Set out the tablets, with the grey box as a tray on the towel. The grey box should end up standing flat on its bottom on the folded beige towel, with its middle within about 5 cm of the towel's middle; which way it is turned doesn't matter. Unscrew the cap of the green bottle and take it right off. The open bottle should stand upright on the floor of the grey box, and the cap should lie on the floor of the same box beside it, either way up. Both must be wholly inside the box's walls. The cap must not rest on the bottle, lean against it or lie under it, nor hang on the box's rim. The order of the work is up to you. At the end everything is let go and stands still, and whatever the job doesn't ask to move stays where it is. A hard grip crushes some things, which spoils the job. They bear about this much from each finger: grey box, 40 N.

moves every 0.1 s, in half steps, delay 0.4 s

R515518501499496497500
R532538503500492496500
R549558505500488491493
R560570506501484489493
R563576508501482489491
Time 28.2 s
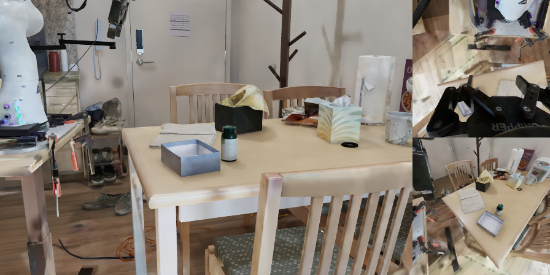C516 R432514542471596502492496600088e341416570

R565576509501482489500
R567576510502482488493
R567574510504484488500
R566574512504484488492
R567572510504484488500
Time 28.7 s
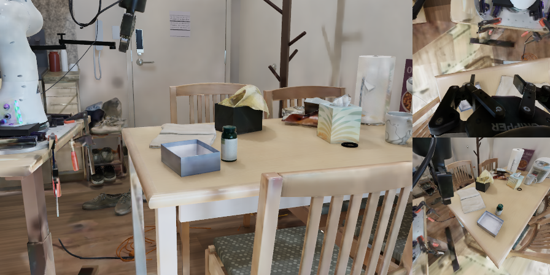C516 R440524542476597499484497599079e347416569

R567572510504482488494
R568572508504482488500
R571572507504482488494
R571572507504484488500
R573572506505482487492
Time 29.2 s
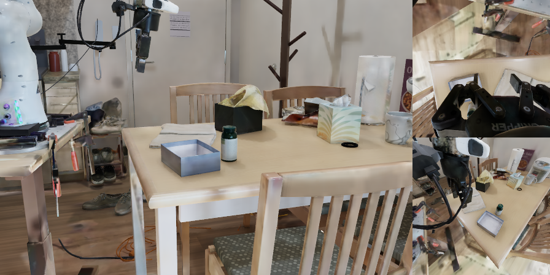C516 R451538543482598497474498597069e359417569

R575572507505482487495
R575574507504478484490
R575574507505474482494
R571576507505478487493
R567576505503484490500
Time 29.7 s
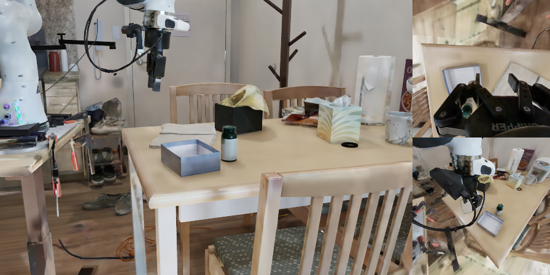C516 R461552545490599498464498593060e371420569

R554556501502490492500
R548552498503494495500
R542546497
R539542498
R537538499
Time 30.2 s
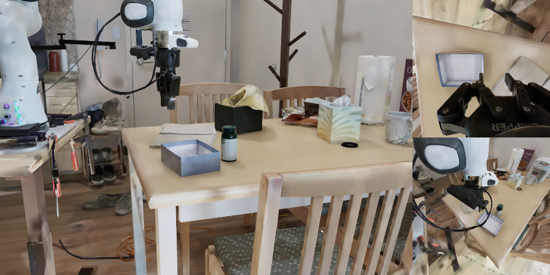C516 R471565546498600499453500588049e384425570

R531534500
R527530500
R523526499
R522522498
R522520498
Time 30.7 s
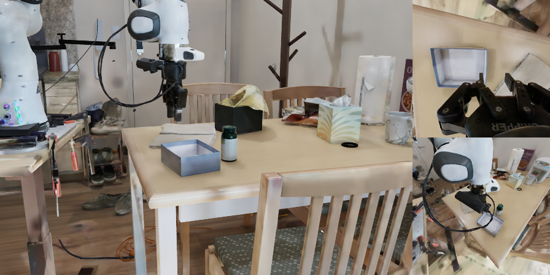C516 R475574546498600500452499588049e392430570

R521520499
R519518498
R518512500
R518508500
R518504500
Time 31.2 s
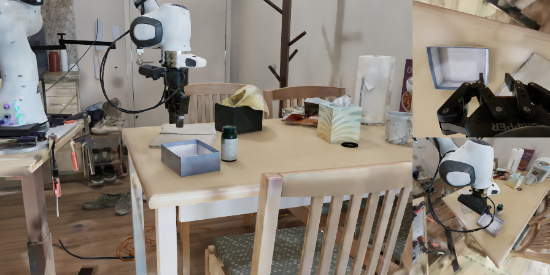C516 R476578546498600500452499588049e396433569

R516502499
R516500499
R516500499
R512500499
R507502499
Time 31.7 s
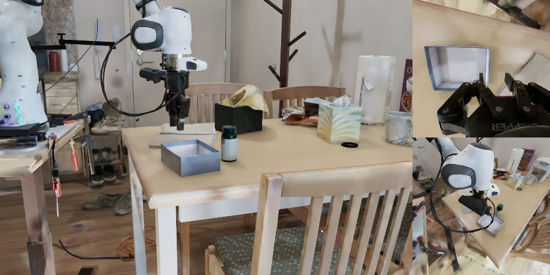C516 R477580546498600499452499587049e397434569

R504502500
hold
hold
hold
hold
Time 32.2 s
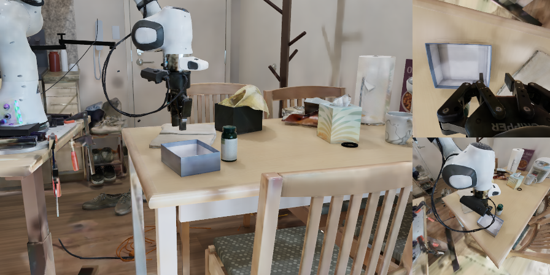C516 R478580546500600500451499587049e398434569

hold
R498522499
R498544499
R498560499500502500500
R499564497
R499558497
R504544497
R504534497500502500500
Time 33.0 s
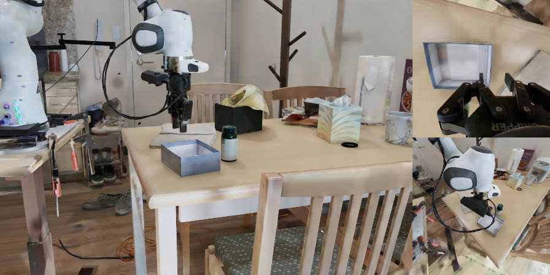C516 R479583546500600501451500587049e399436568

R505524498
R505520498
R503520499
R503520499
R503520499
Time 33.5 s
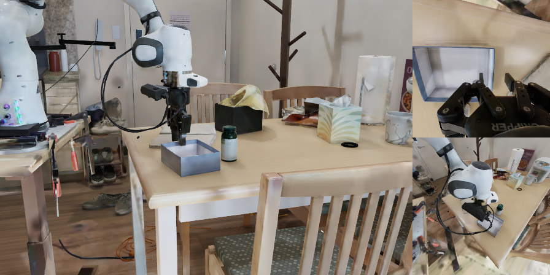C516 R478592546500600500452499588049e405441567

R503516499
R503510499
R503504499
hold
hold
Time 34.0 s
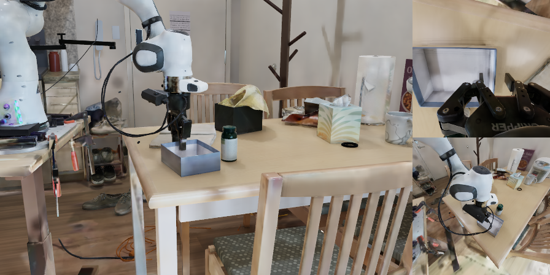C516 R478596546500600500453499588049e407443567

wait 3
R498502499500500500460
R498502499500502500460
R498500499500502500460
R500500500500500500463
R500500500498500499473
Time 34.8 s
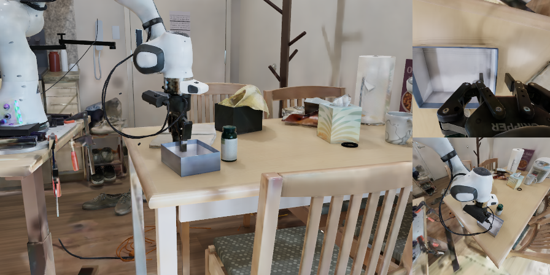C516 R479597546500600501453499588048e408444567

R500500500498500499482
R499500502499500502492
hold
hold
hold
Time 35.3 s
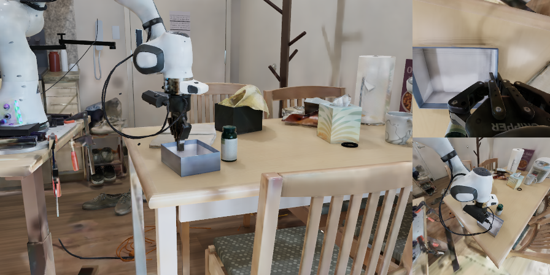C516 R479597546500600501453499588008e408444567

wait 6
R496500498
R496500498
R497500496
R497500496
R497500496
R497500496
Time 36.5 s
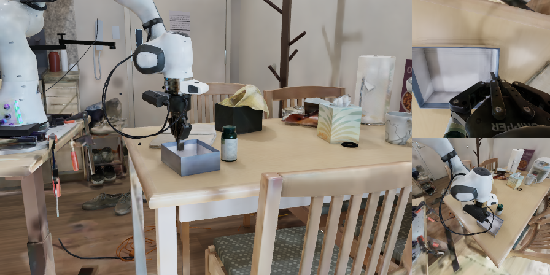C516 R479597546500600500453500588003e408444567

hold
hold
hold
R497474501
R496446503
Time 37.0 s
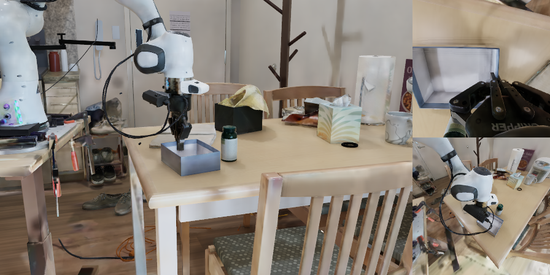C516 R479597546499600500453499588003e408444567

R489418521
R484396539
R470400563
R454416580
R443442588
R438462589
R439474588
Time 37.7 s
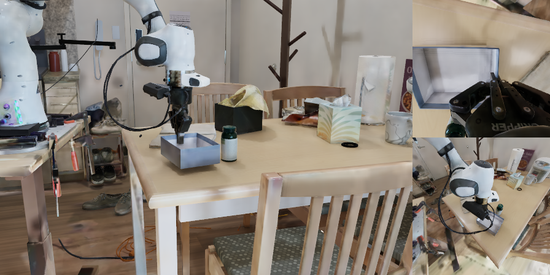C516 R479590548498600500453499588003e404440569

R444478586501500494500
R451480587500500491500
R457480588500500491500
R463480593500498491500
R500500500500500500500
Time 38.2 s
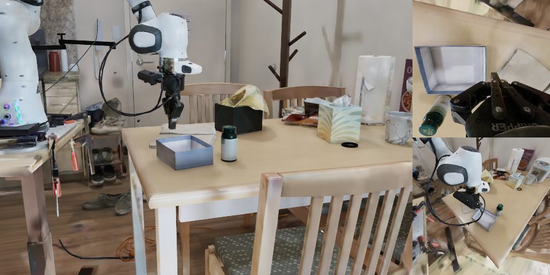C516 R470584563496600500453498588000e396433575

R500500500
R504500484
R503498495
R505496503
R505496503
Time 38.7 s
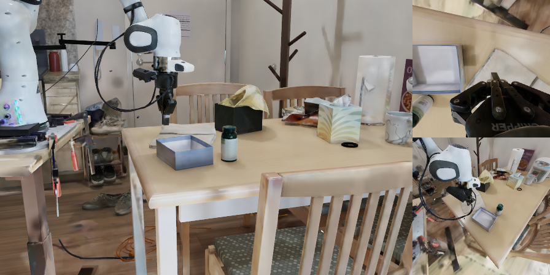C516 R464584576495600499453499588000e392430580

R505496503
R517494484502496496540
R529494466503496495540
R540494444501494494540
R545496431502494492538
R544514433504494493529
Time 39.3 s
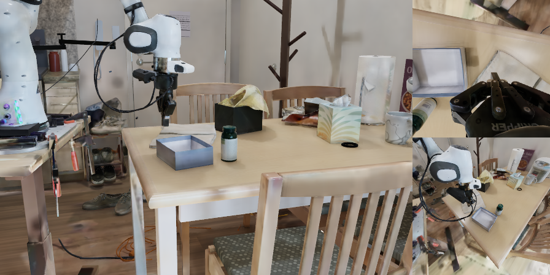C516 R464584574495600499455499589001e393431578

R543528439504494493520
R533530463503496495511
R525544486503496495500
R521550504503498495500
R518552509503498495500
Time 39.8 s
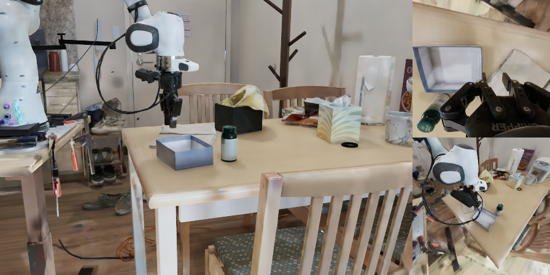C516 R470583562498600499453500588043e395432575

R516546508503498495500
R516538504504500493500
R515532501504500493500
R515526501504500493500
R514524503502500492500
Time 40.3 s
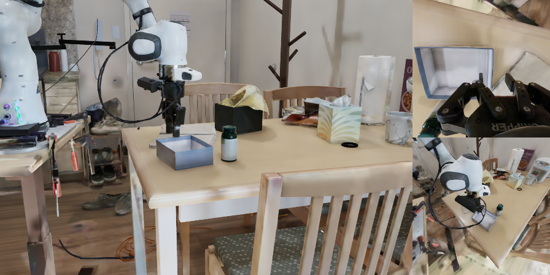C516 R472590559497600499451499587050e400436573

R514524503501500494500
R512524504501500494500
R512520504503500495500
R513514505503500495500
R513510505504500493500
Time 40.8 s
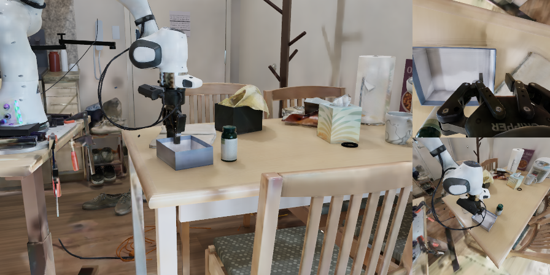C516 R473595559497600499451499587050e404439572

R513506505502500492500
R512504504502500492500
R510504503501500494500
R505504503
hold
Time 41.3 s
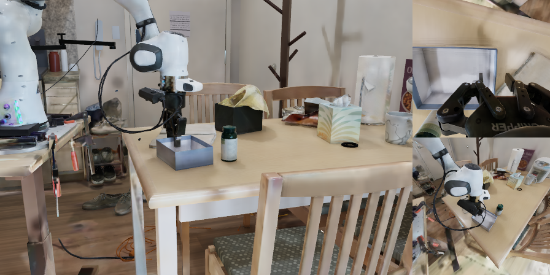C516 R473597559497600499451499587050e405441572

hold
hold
hold
hold
hold
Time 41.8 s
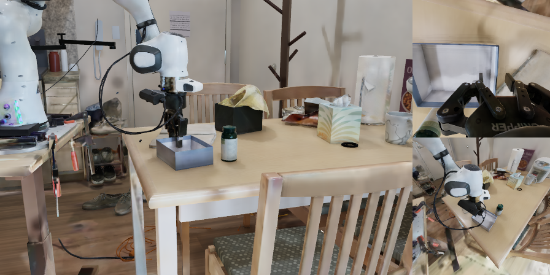C516 R474598559500600500451500587050e406442572

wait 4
R498498499500500500460
R498498499500500500460
R500498500500500500460
R500498500500500500462
R500498500500500500472
R500498500500500500482
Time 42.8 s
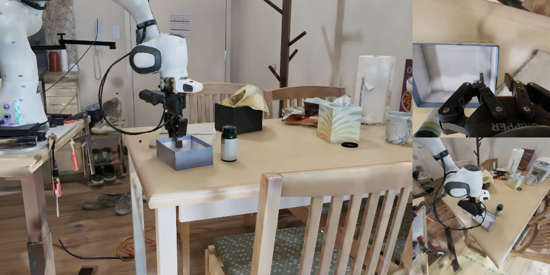C516 R474598559500600500451500587042e406442572

R500498500500500500491
hold
hold
hold
hold
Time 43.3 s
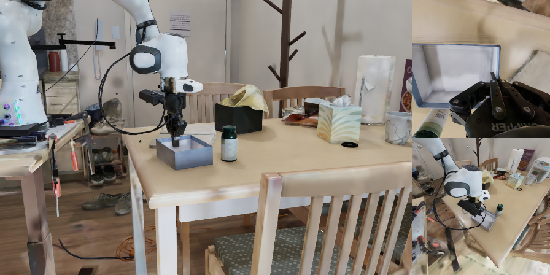C516 R474598559500600500451500587003e406442572

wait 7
R499470502
R497444505
R491420522
R480404539
R469416560
R461434575
R456460581
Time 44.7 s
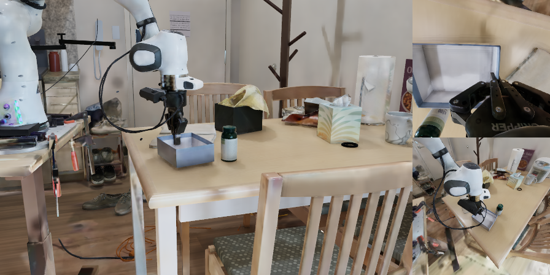C516 R475595560502600500451501587003e404440572

R455482583497502505497
R458494582497502505497
R465498581497502505497
R473500583
R478498586
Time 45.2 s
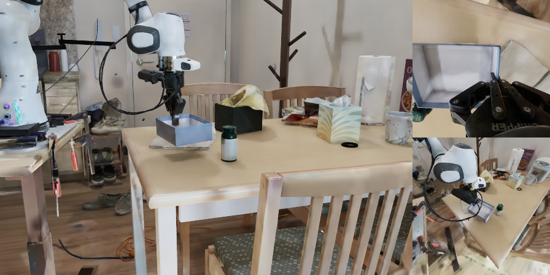C516 R472582572502600502450500587003e394432576

R484498588
R488498588
R494498589
R499500589
R508500590
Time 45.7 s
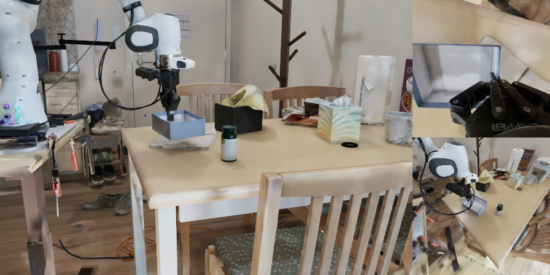C516 R467582588500600502450499586003e392430582

R514500591
R520504592
R523510591496504503497
R524522589495504504497
R524534584494504503497
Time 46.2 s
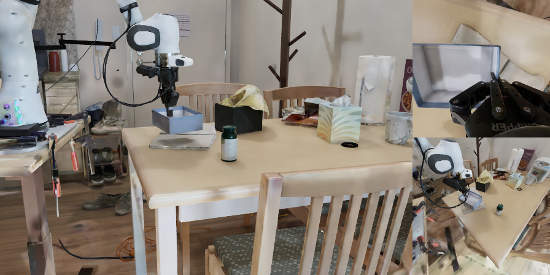C516 R465582606501600502450499586003e390430587

R521534560494504503497
R520546549494504503497
R519552537495504504497
R519554532495504504497
R518550530495502504497
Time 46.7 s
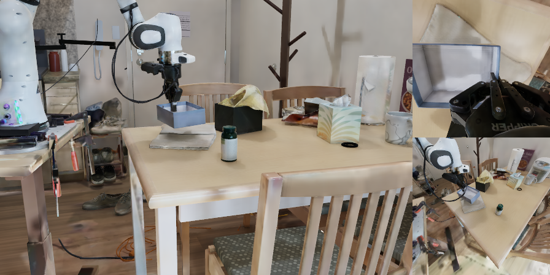C516 R467581622502600503450499587003e391432593

R517548524495502502497
R515544519
R515542515
R517540511
R517538511
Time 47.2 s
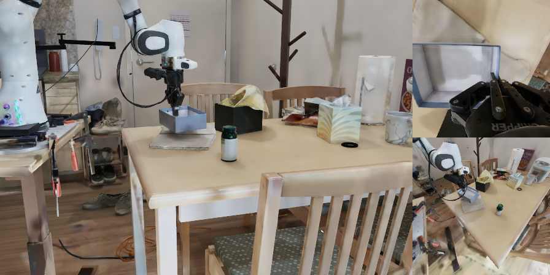C516 R468586628501600502450498587003e395436597

R517538511
R515536510
R515532510
R513526509
R513522509
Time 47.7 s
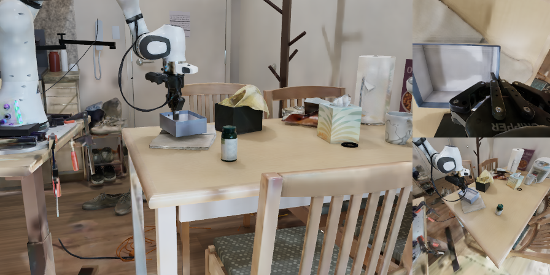C516 R468591629500600502450499587003e398439599

R513518509
R513518509498502499533
R513518509498502499533
R512518508498502499532
R506514505497502501522
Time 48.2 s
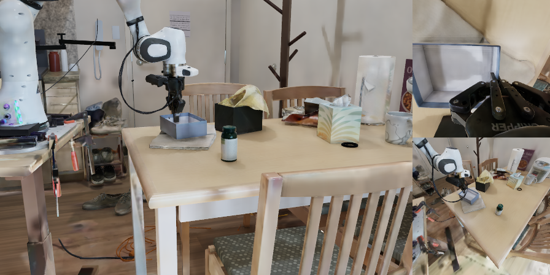C516 R468593629500600501450499587003e399440599

R504510502497502501513
R503504499
R502498496
R501496494
R499494493
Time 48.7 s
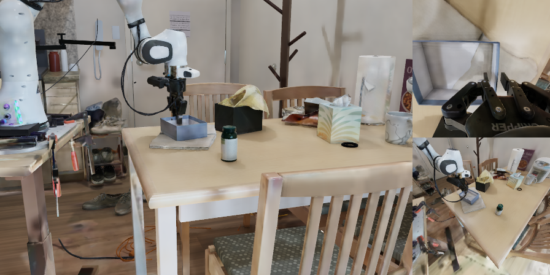C516 R470595631500600501451499587034e400442600

R497496494
R496496495
R495496497
R494496499
R494496499
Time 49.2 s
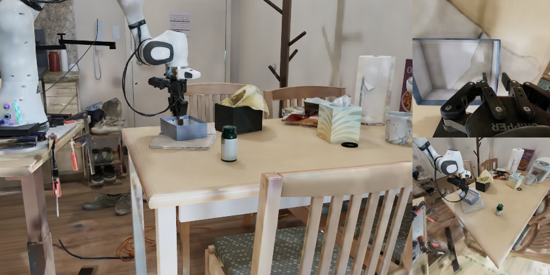C516 R470596631501600500452500587036e401443601

R495496497
R495496497
R496496498
R496496498
R498494499
R498494499
R498496499
hold
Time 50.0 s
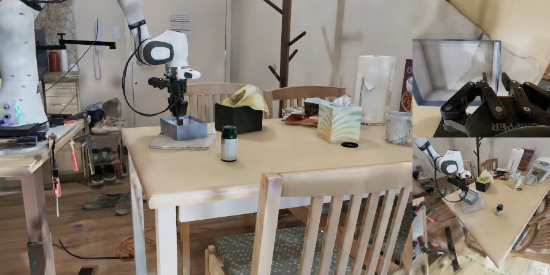C516 R470596631500600500451500587036e401443601

hold
hold
hold
hold
hold
hold
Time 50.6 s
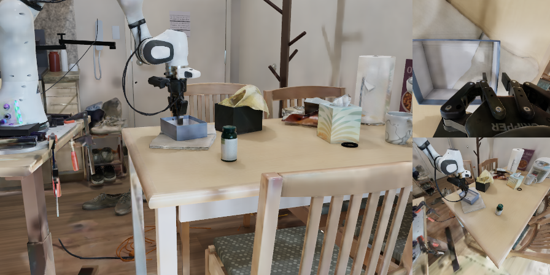C516 R470595631500600500451500587036e401443601

hold
R500472500
R500442500
R502398496
R500364491
R508364472
R511378456
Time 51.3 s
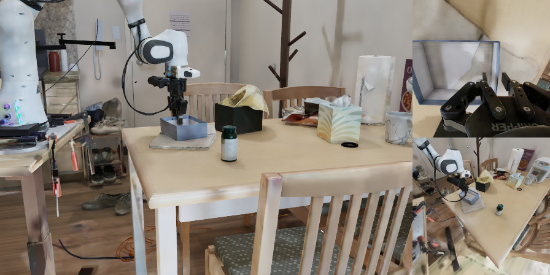C516 R470594631500600500451500587036e399441600

R521414437
R528448424500502500500
R537478416500502500507
R541496416501502503507
R545504417501500503508
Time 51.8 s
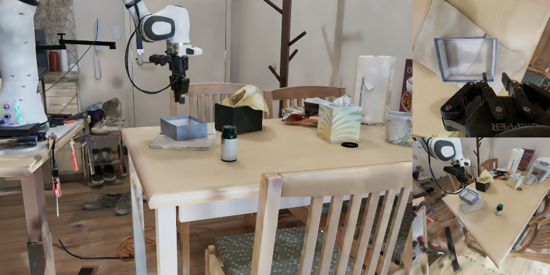C516 R473572627501600500452500588036e390432594

R549504422
R556504426502500501500
R562506428
R564510429504500502504
R565514430504500502500
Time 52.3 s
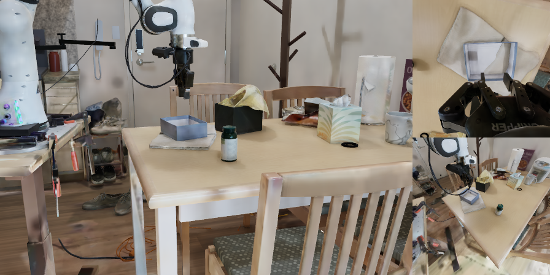C516 R478567611501600499455501589045e388429588

R568518429504502502506
R568518429
R571520429504502502505
R571518429
R571518429
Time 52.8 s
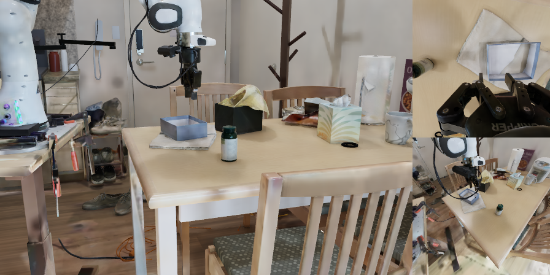C516 R486565594501600499457502590050e391430584

R572518427504500502500
R572520427504502502505
R572520427504502502505
R572522427504502502506
R573522428
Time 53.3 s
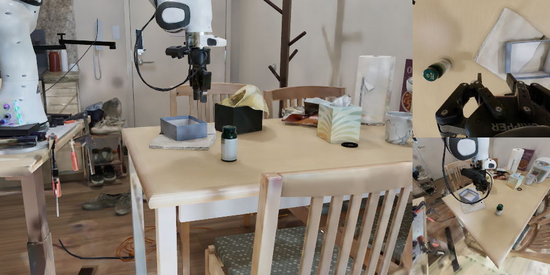C516 R494565580501600499459502591055e395432580

R574522426
R573522428506500501500
R560522450
R557522455504500500505
R552522464504500500505
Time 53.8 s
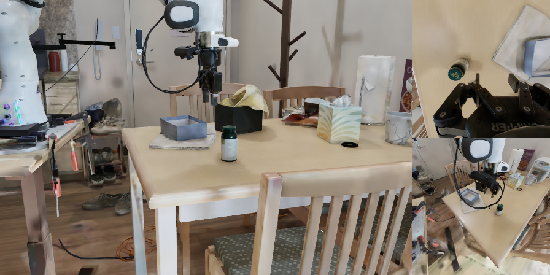C516 R503565563501600498461502592063e402437576

R551522466
R547522470
R543522473
R539522477
R536522483
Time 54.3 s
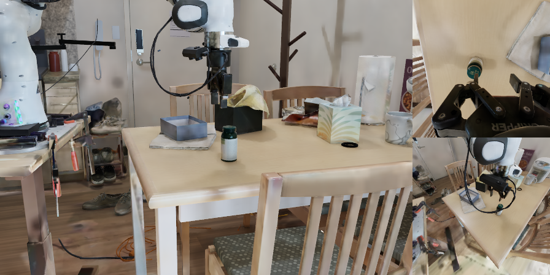C516 R509565553501600498463502593068e406442572

R534522486
R531522487
R531522487
R532522485504498500500
R530520491
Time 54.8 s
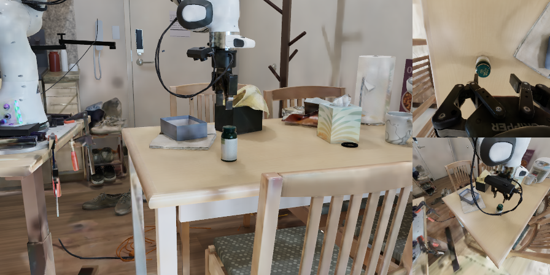C516 R513565546501600498464502593068e409445570

R527522496
R522522500
R521522502
R520520501
R520520501
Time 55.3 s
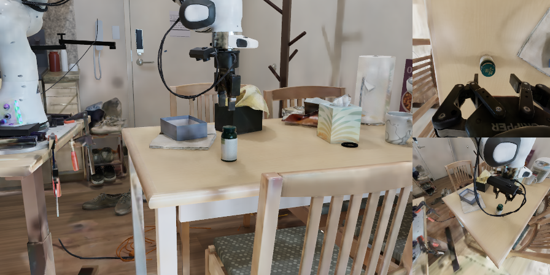C516 R515565544500600498464502593068e410447569

R518518500
R515514501
R511506501
R505500503
R501496503
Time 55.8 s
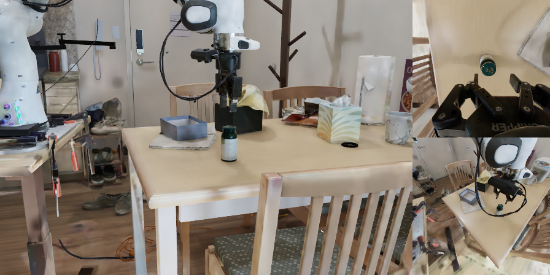C516 R516566544500600499463501593068e411448569

R496494503
R496496503
R495496502
R495496502
R494496503
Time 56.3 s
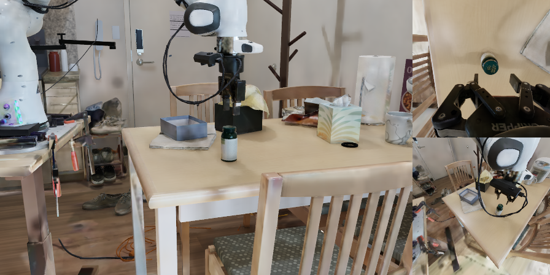C516 R518568544500600500463500593068e413451568

R495496504
R495496504
R495496502
R495496502
R496498500
R496498500
R495500502
R495500502
R496500500
hold
